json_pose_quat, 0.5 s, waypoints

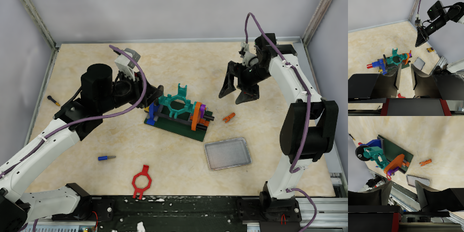R 349 -192 157, 17 53 -83, 0 -84 -54, 70. L 290 48 292, 63 -72 -29, -62 -69 36, 29. Camera -167 -35 953, 49 4 -87, 1 -100 -4
{"right": {"position": [0.349, -0.192, 0.157], "rotation": [0.278, -0.957, 0.025, -0.080], "gripper": 0.070}, "left": {"position": [0.290, 0.048, 0.292], "rotation": [0.345, 0.782, -0.186, 0.485], "gripper": 0.029}}

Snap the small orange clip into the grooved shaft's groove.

{"right": {"position": [0.368, -0.237, 0.103], "rotation": [0.089, -0.903, 0.409, 0.094], "gripper": 0.086}, "left": {"position": [0.290, 0.048, 0.291], "rotation": [0.346, 0.781, -0.186, 0.486]}}
